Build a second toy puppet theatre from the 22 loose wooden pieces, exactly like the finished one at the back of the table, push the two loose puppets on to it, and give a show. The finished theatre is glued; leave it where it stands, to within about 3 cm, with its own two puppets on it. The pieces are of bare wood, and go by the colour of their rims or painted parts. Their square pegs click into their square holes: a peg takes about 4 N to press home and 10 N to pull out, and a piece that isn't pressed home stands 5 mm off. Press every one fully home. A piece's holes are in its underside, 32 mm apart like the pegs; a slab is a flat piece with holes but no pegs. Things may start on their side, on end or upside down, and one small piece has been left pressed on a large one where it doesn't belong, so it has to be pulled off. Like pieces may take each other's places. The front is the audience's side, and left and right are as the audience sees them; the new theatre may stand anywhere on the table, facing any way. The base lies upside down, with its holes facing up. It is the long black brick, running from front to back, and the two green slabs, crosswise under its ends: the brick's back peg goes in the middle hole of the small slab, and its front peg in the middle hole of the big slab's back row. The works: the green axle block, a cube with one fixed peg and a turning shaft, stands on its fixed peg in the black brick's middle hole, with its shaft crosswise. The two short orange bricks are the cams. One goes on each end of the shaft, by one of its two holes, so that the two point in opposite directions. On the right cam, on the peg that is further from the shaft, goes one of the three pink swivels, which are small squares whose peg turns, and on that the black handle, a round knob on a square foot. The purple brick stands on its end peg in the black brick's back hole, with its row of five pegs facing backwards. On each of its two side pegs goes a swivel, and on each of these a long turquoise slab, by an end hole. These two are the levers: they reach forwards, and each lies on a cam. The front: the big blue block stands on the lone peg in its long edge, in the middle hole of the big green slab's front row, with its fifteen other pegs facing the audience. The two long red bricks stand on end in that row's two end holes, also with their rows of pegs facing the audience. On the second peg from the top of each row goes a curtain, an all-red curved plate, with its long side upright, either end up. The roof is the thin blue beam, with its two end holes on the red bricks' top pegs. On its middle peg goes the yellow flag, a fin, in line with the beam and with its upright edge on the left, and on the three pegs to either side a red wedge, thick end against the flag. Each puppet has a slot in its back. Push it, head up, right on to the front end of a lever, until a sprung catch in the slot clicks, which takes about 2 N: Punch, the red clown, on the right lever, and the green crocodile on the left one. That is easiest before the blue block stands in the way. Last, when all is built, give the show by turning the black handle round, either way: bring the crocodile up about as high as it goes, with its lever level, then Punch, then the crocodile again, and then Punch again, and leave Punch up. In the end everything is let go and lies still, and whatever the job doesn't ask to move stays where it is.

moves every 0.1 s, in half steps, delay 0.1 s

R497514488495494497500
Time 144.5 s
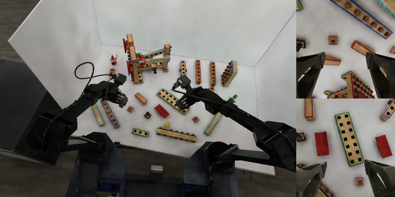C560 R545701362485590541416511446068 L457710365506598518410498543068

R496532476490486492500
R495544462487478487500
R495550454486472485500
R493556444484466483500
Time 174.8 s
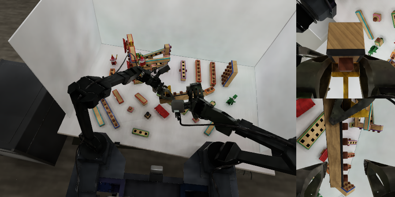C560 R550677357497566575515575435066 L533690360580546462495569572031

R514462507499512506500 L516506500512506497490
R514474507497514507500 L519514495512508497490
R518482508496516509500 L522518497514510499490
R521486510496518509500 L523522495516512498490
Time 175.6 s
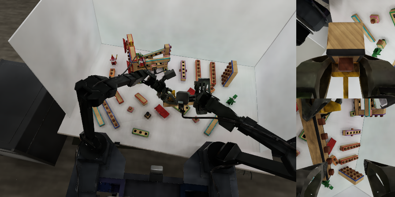C560 R557673358506570571499571430066 L538697357577551460503559581031

R518492508496518509500 L523524493514512499490
R518492508496520509500 L525522492516512498490
R518494508496518507500 L523522493516512498490
R518496506496518507500 L522524491514514499490
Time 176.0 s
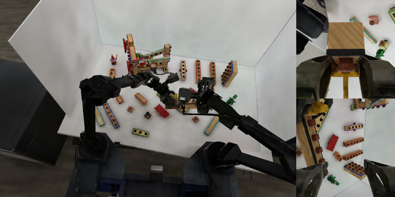C560 R560673359510573568489568428066 L541701355574553459509552585031

R518496506498518509500 L523522493516514496490
R518494506498518509500 L522524489516514496490
R519494504498518509500 L522522489514512497490
R518492506498518509500 L522520489514512499490
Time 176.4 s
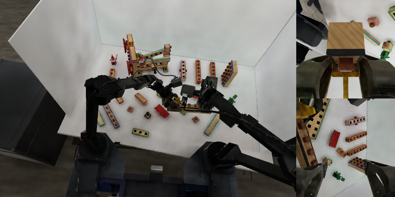C560 R564674359513575565480566428066 L544706353572556458516545588031

R517492504498518509500 L522522489514512497490
R515494505496518509500 L521520491516514496490
R517494504498520509500 L520520489514514497490
R517494504498520509500 L520524487514514499490
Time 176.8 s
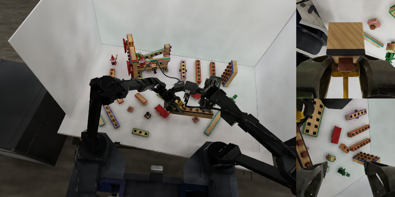C560 R567674358516578561470563428066 L547711351569558458523538590031

R517494504498518509500 L520520489516512498490
R515496505498518509500 L521522485514514497490
R515494505498518509500 L519524485514514497490
R517494502498518509500 L520522487516514496490
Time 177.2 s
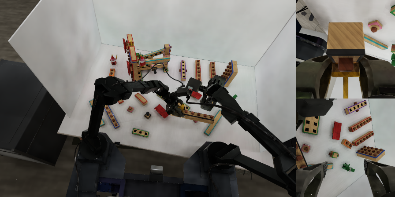C560 R571675358519580557460560430066 L550715348567561457530531590031

R517494502498520509500 L520522487516514496490
R517494504498518509500 L520522487514514497490
R517494502498518509500 L518520490514514497490
R517494502498520511500 L517522486514514497490
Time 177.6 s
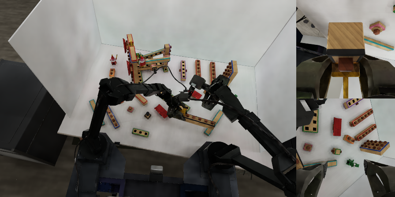C560 R574675358521582553450556434066 L552720346564564457537524590031

R517494502498520511500 L519520485514514497490
R517494502498520509500 L517522486514514497490
R513492503500516508500 L516518488512512497490
R518494500498522511500 L515516486512512497490
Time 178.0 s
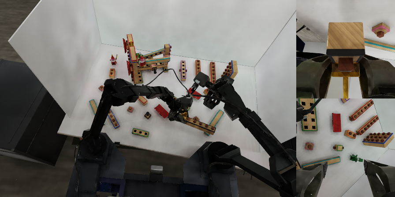C560 R577676357523584549441552438066 L554724343561566457544517588031

R524494498497528513500 L515518486512514497490
R524494498497528513500 L516514488512512497490
R524494498499530513500 L511516487510510498490
R526496496497532515500 L512514489510510498490
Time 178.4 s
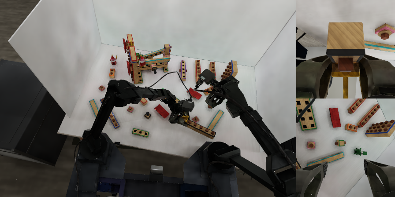C560 R582676356524587543429546447066 L556728340559568457550512586031

R522494497497526513500 L510510491508508498490
R524494496499530515500 L510512491508508498490
R524494496497532515500 L512516491507508496490
R520494497499526513500 L513510493507508496490
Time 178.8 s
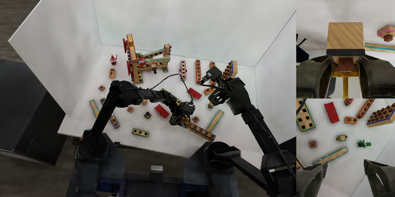C560 R586676354524590536418539459066 L556731339558569457553508584031

R523494495499528513500 L509516494503506497490
R523492493498532517500 L508520498
R518492496499528513500 L508514498
R518492496499528513500 L506516501
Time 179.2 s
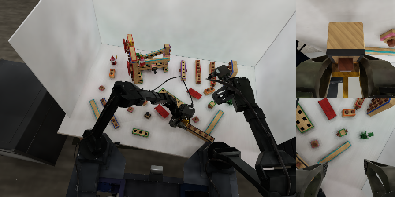C560 R590677352522593530409531473066 L557735338557570457556506583031

R519492494499532515500 L508522500
R518494496499526513500 L506516501
R519492495499528515500 L506508499
R519492494500534516500 L506498501
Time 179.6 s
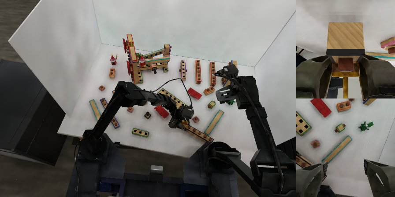C560 R593677350520595524403523488066 L557739338557570457556506583031

R526490490500540518500 L509494502
R526490488499542521500 L506494501
R524488490501542520500 L506496499
R522488491501542520500 L505496497
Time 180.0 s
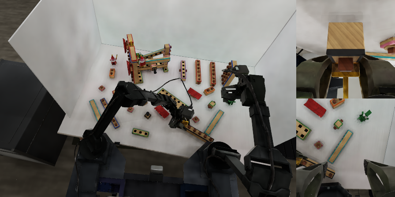C560 R597676347514597519401512511066 L557739338557570457556506583031

R517498494502532516500 L504498499
R512506499503522512500 L503498497
R508512498502516510500
R506516499500516508500 L504496499
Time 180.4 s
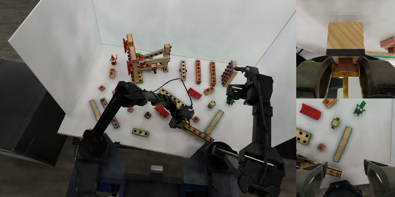C560 R600677346508598518404503529066 L557739338557570457556506583031

R505518497499514506500 L502496501
R502518500499508504500 L503496497
R502516500 L504496499
R500516500 L503496497
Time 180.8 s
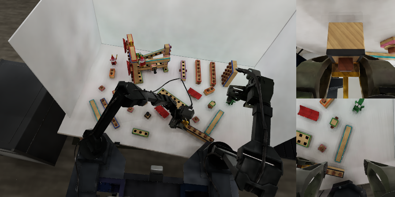C560 R601679345506598517406500535066 L557739338557570457556506583031

R500514502
R500512502 L502496500
R499512502 L502496500
R500512500 L504498499
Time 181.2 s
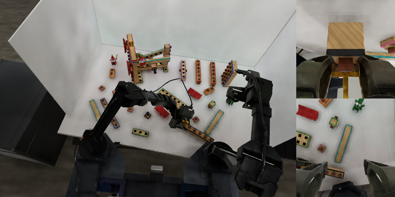C560 R601681345506598517406500535066 L557739338557570457556506583031

R500512500 L503498497
R498514499 L504496499
R498512500 L504496499
R500512502 L503498497
